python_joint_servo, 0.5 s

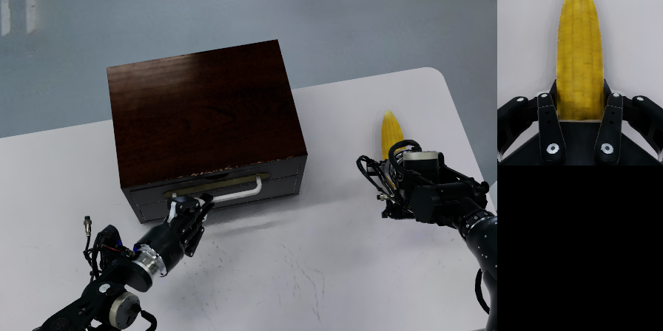R joints 62 -24 -4 38 121 -30 24, 513 -365 26, 41 -18 -89, -19 -98 11, 50. L joints -43 27 -17 -84 4 5 -2, 467 43 149, 64 -68 -37, 49 -1 87, 13. Camera 98 40 1155, 39 -8 -92, -20 -98 0
right.servo_j([1.091, -0.411, -0.078, 0.671, 2.104, -0.519, 0.416])
right.gripper.move(0.050)
left.servo_j([-0.756, 0.478, -0.300, -1.460, 0.063, 0.079, -0.039])
left.gripper.move(0.013)

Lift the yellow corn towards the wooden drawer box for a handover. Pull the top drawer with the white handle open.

right.servo_j([1.175, -0.700, -0.069, 1.182, 2.095, -0.500, 0.525])
right.gripper.move(0.010)
left.servo_j([-0.652, 0.575, -0.266, -1.706, 0.112, 0.212, -0.111])
left.gripper.move(0.000)
